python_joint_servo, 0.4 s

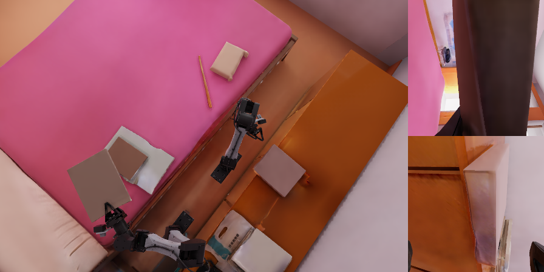R joints -70 139 70 -79 55 65, -53 -486 361, -94 17 -31, -29 11 95, 97. L joints 31 57 29 32 49 -94, 326 274 653, 94 -32 4, -4 2 100, 21. Camera 56 -87 1728, 12 -15 -98, -79 -62 0
right.servo_j([-1.216, 2.418, 1.229, -1.383, 0.960, 1.140])
right.gripper.move(0.097)
left.servo_j([0.540, 0.989, 0.500, 0.557, 0.863, -1.633])
left.gripper.move(0.021)

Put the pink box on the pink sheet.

right.servo_j([-1.146, 2.531, 1.052, -1.274, 1.118, 1.245])
right.gripper.move(0.098)
left.gripper.move(0.000)
